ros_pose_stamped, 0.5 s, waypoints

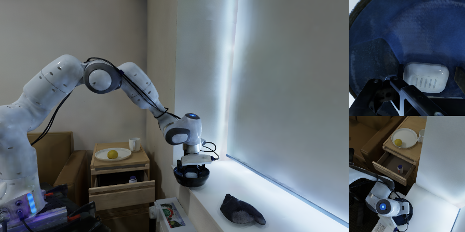R 631 -316 257, 21 15 -97, -66 75 -3, 73. Camera -203 -854 715, 78 61 -14, 62 -79 1
pose: {position: {x: 0.6306, y: -0.3163, z: 0.2567}, orientation: {x: -0.351, y: 0.928, z: 0.032, w: 0.124}}
gripper: {position: 0.0729}

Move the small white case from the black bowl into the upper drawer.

pose: {position: {x: 0.6341, y: -0.3170, z: 0.2558}, orientation: {x: -0.347, y: 0.929, z: 0.037, w: 0.124}}
gripper: {position: 0.0725}
